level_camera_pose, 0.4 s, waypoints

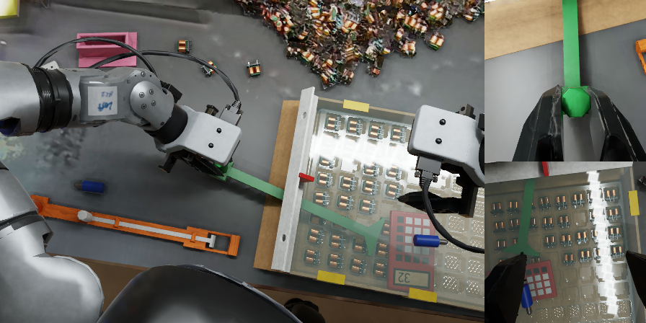R 202 582 133, -48 87 12, 28 1 96, 79. L -28 673 155, 56 78 -28, -44 -1 -90, 18. Camera 724, 0 97 23, 100 0 0
R551645283452587512528501596079 L493668289556578472456499410018

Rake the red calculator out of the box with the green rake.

R550645283452587512528501596080 L492669292558578477464499407000
